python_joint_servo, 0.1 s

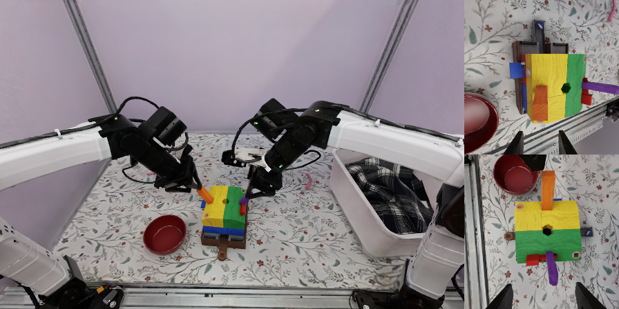R joints 54 102 98 -61 -13 -26, 215 -31 218, 9 48 -87, 99 -12 3, 61. L joints -44 85 76 -54 13 -46, 227 125 198, 18 -47 -87, -8 -88 46, 34. Camera -172 9 649, 77 2 -64, 2 -100 -1
right.servo_j([0.945, 1.773, 1.719, -1.067, -0.228, -0.458])
right.gripper.move(0.061)
left.servo_j([-0.765, 1.479, 1.328, -0.947, 0.219, -0.808])
left.gripper.move(0.034)

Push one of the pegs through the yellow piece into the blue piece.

right.servo_j([0.910, 1.734, 1.718, -1.151, -0.173, -0.369])
